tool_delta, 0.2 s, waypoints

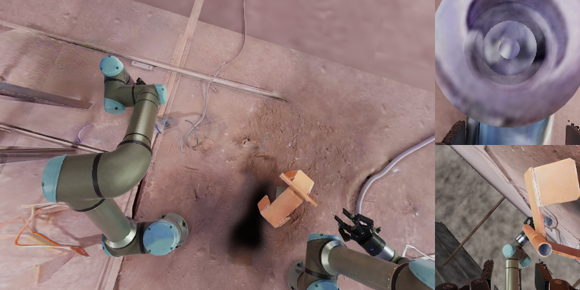R 482 1084 -78, -73 -1 68, -51 67 -54, 39. L -375 1203 443, 0 100 -1, 72 0 69, 87. Camera 1239, 0 98 18, 100 0 0

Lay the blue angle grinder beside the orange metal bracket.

R500500500500500500501 L500499509500500500499
